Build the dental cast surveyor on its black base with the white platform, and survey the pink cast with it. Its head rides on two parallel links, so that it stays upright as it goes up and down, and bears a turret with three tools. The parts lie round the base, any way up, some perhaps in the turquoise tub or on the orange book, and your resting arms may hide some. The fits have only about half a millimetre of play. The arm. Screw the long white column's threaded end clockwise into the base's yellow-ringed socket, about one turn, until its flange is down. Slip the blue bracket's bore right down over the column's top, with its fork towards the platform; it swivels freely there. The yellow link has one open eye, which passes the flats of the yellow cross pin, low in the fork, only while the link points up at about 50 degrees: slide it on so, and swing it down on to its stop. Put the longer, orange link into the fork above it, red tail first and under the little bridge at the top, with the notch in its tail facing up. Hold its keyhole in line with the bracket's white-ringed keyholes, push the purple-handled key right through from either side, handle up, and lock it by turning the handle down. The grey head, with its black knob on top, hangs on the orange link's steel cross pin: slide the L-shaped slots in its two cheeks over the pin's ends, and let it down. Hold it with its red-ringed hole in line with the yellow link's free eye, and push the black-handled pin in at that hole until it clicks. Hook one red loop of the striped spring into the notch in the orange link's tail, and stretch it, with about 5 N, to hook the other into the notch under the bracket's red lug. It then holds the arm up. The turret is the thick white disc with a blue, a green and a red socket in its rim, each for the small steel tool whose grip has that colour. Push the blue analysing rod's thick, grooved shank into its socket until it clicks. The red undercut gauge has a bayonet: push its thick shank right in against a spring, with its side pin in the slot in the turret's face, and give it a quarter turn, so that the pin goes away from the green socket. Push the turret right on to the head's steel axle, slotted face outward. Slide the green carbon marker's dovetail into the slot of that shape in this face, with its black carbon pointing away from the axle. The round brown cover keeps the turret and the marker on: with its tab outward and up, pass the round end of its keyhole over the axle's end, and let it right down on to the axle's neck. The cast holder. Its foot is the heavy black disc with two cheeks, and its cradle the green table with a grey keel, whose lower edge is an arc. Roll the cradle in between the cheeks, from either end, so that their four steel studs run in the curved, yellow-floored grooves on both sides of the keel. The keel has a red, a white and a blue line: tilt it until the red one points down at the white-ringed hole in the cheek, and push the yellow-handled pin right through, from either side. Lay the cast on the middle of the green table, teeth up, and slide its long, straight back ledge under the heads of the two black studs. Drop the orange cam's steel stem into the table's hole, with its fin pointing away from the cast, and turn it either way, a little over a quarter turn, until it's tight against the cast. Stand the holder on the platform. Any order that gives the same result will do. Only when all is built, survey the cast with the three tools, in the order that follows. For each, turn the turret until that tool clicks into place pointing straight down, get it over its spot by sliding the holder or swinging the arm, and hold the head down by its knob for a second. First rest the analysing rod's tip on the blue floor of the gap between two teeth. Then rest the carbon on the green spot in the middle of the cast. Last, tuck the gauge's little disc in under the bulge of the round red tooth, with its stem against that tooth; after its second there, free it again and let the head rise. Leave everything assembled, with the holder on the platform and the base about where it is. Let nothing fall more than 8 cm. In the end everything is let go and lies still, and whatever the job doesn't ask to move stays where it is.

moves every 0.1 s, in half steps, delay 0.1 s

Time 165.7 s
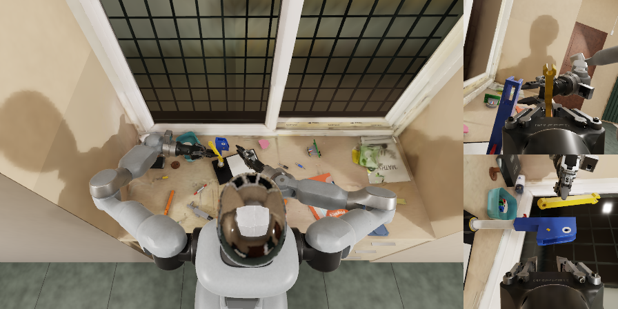C559 R503767412436518575489402514033e634728327 L484757403598503482483472406012e387713337

L512488501490496490490
Re497514491 L510488502490496490490
Re498516489 L510490502492498494490
L508492503
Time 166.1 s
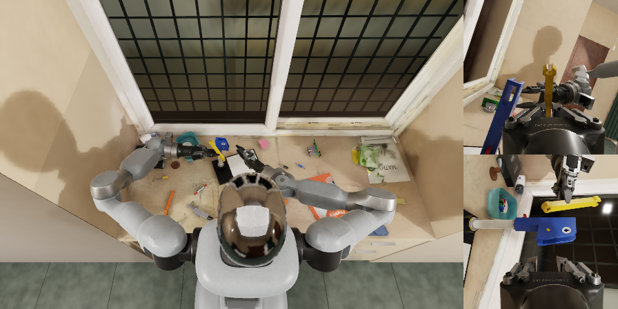C559 R503767412436518575489402514033e634729326 L486756403599496485484465408012e387715336

L506492502
L506494502
L503494502
L503494502
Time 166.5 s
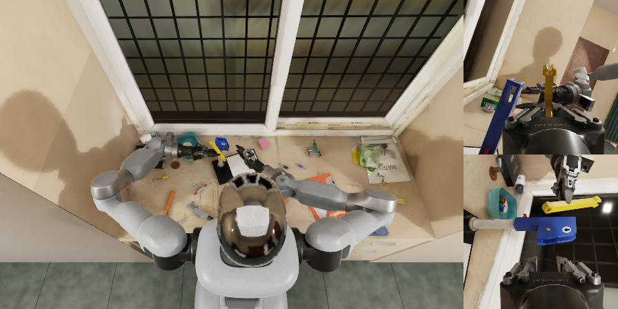C559 R503767412436518575489402514033e634729325 L486756403599495485484464408012e387715336

L503494502
L503494502
L503494502
L503494502
L503496502
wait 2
L509488504487494491490
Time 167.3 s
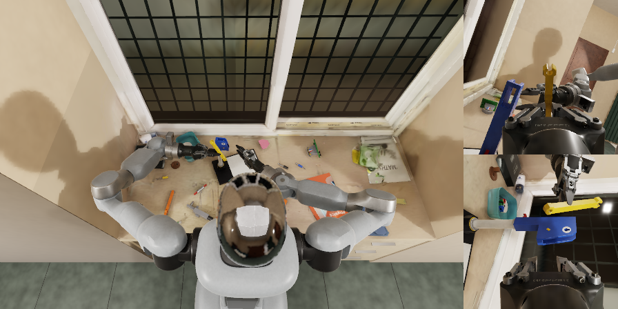C559 R503767412436518575489402514033e634729325 L487755403599495485484465408012e387715336

L520478507474490482490
L526484498468490480490
L527482499469490481490
Re497514491 L527480499470490479490
